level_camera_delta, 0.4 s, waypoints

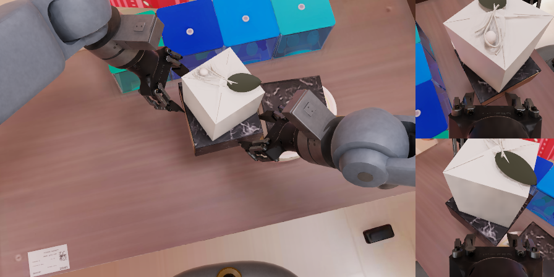R 81 803 231, -44 84 31, 59 0 81, 60. L -43 797 299, 47 88 -11, -25 1 -97, 61. Camera 958, 0 97 26, 100 0 0

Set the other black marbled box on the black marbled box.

R549481507500504500499 L571487501498507495498
